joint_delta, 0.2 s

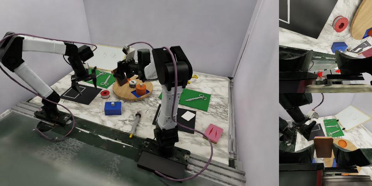R joints 39 90 44 33 -37 -6, 278 43 188, 24 96 -16, 97 -24 -2, 66. L joints -21 68 46 -55 6 -56, 174 191 97, 15 -16 -97, 56 -80 22, 87. Camera -473 -370 673, 75 29 -59, 37 -93 0

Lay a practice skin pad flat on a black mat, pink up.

R539563509677577564459 L584557541435650541501
